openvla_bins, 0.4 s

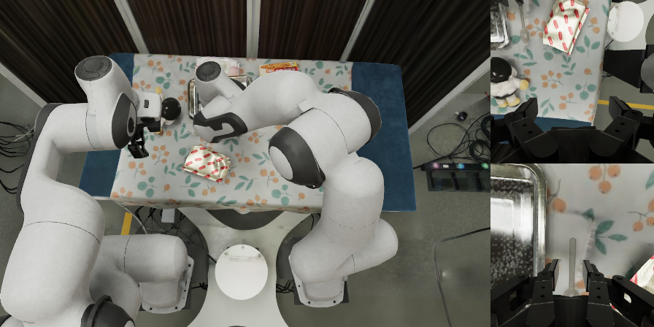R -91 -144 1213, 2 31 95, 12 94 -31, 30. L -279 -67 952, 3 35 94, 6 93 -35, 85. Camera 1171, -2 -31 -95

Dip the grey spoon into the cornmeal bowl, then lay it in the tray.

121 136 142 127 126 128 90 128 128 128 128 128 128 255
